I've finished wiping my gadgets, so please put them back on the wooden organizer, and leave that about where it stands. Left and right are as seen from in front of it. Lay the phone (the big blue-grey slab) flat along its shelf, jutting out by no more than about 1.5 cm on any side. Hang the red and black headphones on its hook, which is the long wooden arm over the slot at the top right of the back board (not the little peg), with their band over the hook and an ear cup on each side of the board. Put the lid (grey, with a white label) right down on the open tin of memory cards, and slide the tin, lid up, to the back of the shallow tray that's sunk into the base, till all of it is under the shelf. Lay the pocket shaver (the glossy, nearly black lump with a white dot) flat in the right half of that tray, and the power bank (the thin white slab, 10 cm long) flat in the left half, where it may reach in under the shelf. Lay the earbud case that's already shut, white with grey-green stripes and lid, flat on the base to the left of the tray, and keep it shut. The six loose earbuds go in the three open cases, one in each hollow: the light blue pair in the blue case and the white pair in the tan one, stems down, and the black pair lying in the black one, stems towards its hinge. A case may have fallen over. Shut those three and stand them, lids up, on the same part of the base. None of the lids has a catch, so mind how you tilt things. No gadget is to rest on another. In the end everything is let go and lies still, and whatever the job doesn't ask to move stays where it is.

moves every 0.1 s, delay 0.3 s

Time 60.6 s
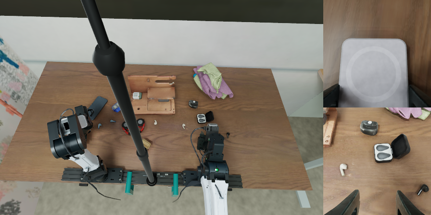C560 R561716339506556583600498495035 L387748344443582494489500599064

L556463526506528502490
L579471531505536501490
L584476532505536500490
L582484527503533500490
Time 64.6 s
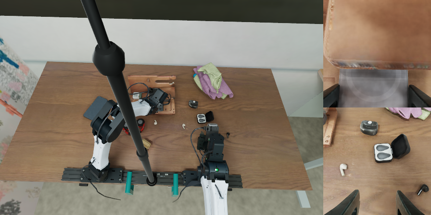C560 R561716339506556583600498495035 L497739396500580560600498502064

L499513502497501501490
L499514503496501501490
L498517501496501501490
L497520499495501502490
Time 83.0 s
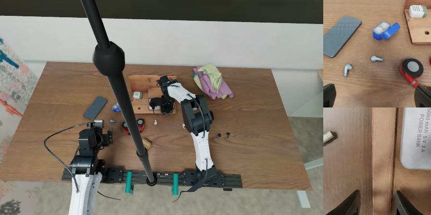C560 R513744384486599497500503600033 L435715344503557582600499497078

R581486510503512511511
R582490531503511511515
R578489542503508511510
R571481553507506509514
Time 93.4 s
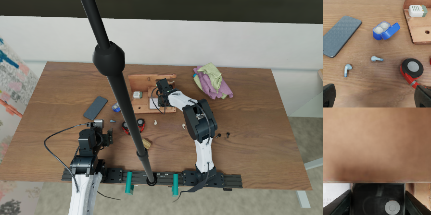C560 R513741397496590543600504501048 L435715344503557582600499497078

R501505497
R501503497
R500502498
hold
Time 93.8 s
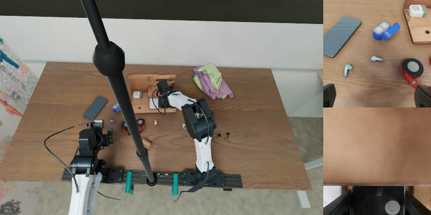C560 R514744397497591541600502502048 L435715344503557582600499497078

hold
hold
R497493505502499501500
R494486511503497503500
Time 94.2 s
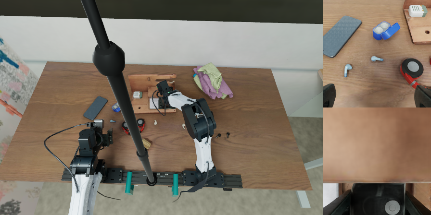C560 R515745396498591541600502502048 L435715344503557582600499497078

R496486511503497502500
R498486511503496502500
R497486511503497502500
R495486511503498503500
R494486510503499503500
R493486510503499503500
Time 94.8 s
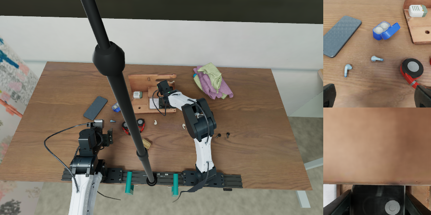C560 R515745396498591541600500504048 L435715344503557582600499497078

R493486510503499504500
R493486510503499504500
R495489507502499503500
R496493504
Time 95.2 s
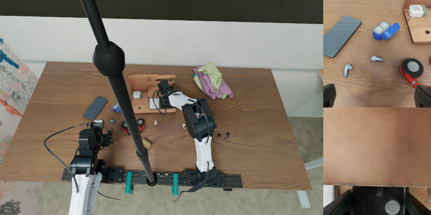C560 R515744397498591542600500505048 L435715344503557582600499497078

R498495502
R499497500
R500498500
R500498500
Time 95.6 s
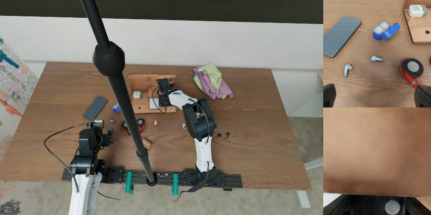C560 R514742399495590543600502506048 L435715344503557582600499497078

R500498500
R500498500
R500498500
R500498500
R500498500
R500498500
R500498500
R500498500
R500501500
R501504499499500500500
R501507498498500499500
R501509498
R501511498
R501510498
R501510498
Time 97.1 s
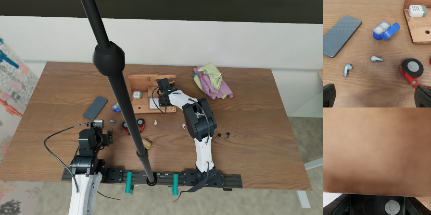C560 R514743399495590542600503506048 L435715344503557582600499497078

R501510498
R501510498
R501510498
R501510498
R501510498
R502510497
R502510497497500498500
R502509497497500499500
R501506498
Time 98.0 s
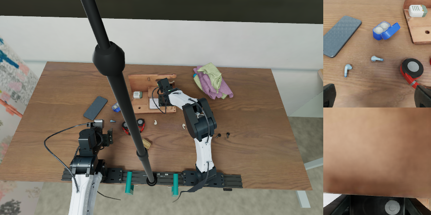C560 R514743399495590543600503506048 L435715344503557582600499497078

R501501499
hold
hold
hold
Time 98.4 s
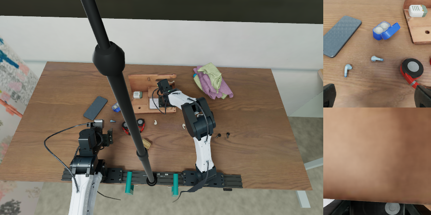C560 R514745399496591541600502506048 L435715344503557582600499497078

hold
hold
R499498501501500500514
R499498501501500500508
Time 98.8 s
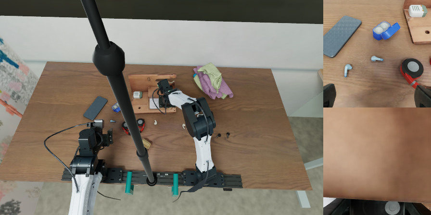C560 R515745398496591540600502506048 L435715344503557582600499497078

hold
hold
hold
hold
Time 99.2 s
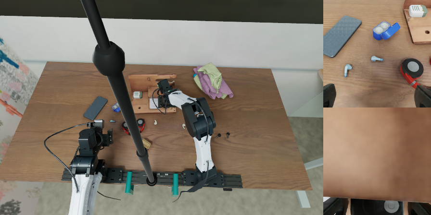C560 R515745398496591540600502506057 L435715344503557582600499497078

hold
R491483497503498501500 L492491520495503502500
R483468493504497502500 L483482541490506504500
R486461493504497502507 L478490555482513505505
R488455496506498502507 L480497560480520506505
R515458486509504503500 L477511559475524507505
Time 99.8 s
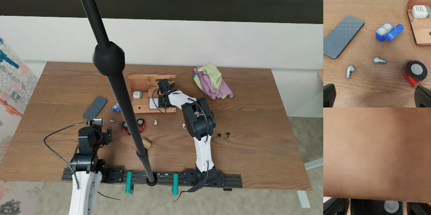C560 R514745398496592540600502506056 L433715348500560580600500499078

R540464470511508503500 L471515560472526508500
R554472450514508502500 L466516560472527509505
R560478444516507502500 L462516563475527509500
R560483440516506500500 L462516564481523509500
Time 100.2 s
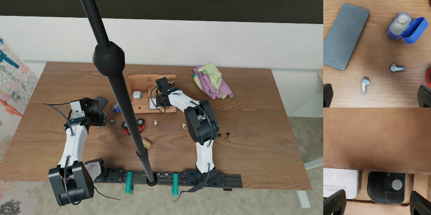C560 R513735394493589544600504509062 L423720366506584554599502486085

R559486439516506499500 L463517564486520509500
R558488440516505497500 L473519537492512506500
R558491441515505495500 L481522511497506504500
R555491443515504494500 L490512496499502502500
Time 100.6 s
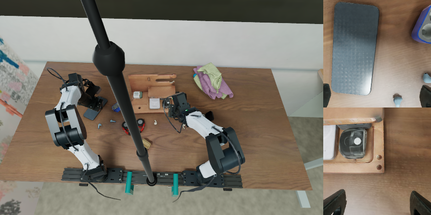C560 R530726375493579561600507503062 L413728387510597522593499463089

R552493444513503493500 L495506496
R548491445512503492500 L500505495
R541489447511501493500 L501504496
R521495467508498495500 L501504496
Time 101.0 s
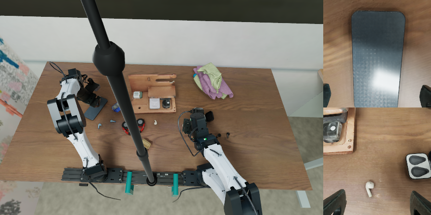C560 R549720355499566576600505497062 L407733393507598517590501457089

R502502487503493497500 L501504496
R491511498498491499500 L501503497
R493513498497494500500
R495513498497496500500
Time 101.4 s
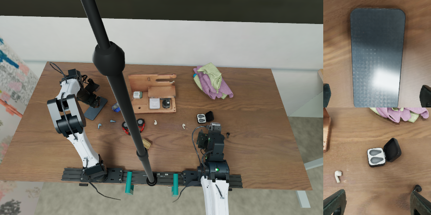C560 R563713339511553584599498488062 L407734393507598517590501457089

R497513498497498500500
R498510498
R499506499
R499503499
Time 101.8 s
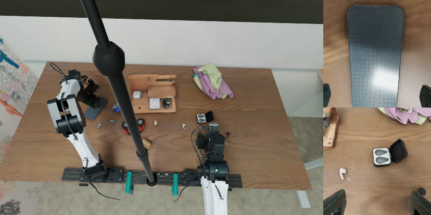C560 R562714339506554584600497494062 L407735392507598516590500456089

R500501500
hold
hold
hold
